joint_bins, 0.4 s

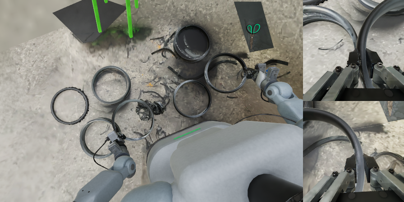R joints -110 56 46 97 49 -20 5, 248 -518 111, 56 -18 -81, -31 -95 -1, 13. L joints 60 -13 55 -110 -79 -29 -40, 208 382 116, 57 11 -81, 19 -98 -1, 12. Camera 224 146 1115, 6 -3 -100, -38 -93 1

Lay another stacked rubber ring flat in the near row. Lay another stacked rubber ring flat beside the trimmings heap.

166 126 124 70 134 134 121 0 125 88 114 131 156 171 105 0
